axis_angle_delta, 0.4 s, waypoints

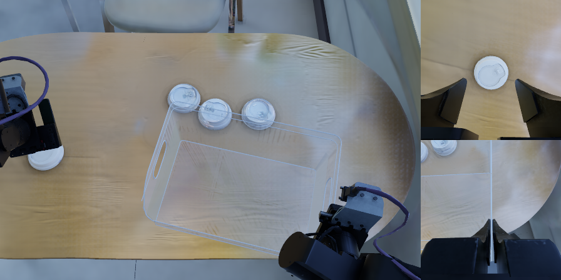R 184 -203 116, 81 -16 -56, -24 -97 -8, 2. L 377 394 68, 58 13 -81, 22 -98 0, 87. Camera 0 10 848, 44 0 -90, 0 -100 0

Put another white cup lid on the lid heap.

right position: -0.1 0.0 -0.3; rotation: -0.67 0.72 0.18 0.7; gripper: 0.0
left position: 0.3 0.1 -4.8; rotation: -0.29 0.96 0.05 1.4; gripper: 8.7
